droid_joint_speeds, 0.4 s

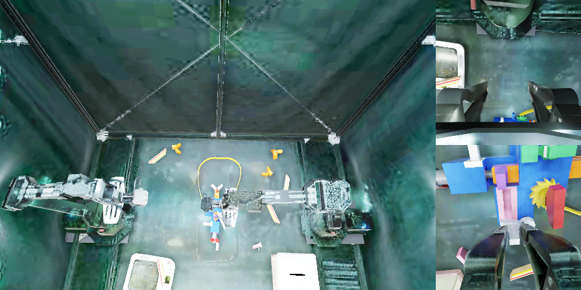R joints -4 15 7 1 66 1, 19 -51 103, 0 1 -100, 100 -8 0, 10. L joints -3 -44 26 1 102 -4, 2 336 276, 1 -9 -100, 100 2 1, 51. Camera -226 20 1231, 44 -2 -90, 1 -100 2

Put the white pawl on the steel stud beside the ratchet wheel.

[0.00, 0.00, 0.04, 0.00, -0.04, 0.00, 1.00, 0.00, 0.00, 0.00, 0.00, 0.00, 0.00, 0.00]
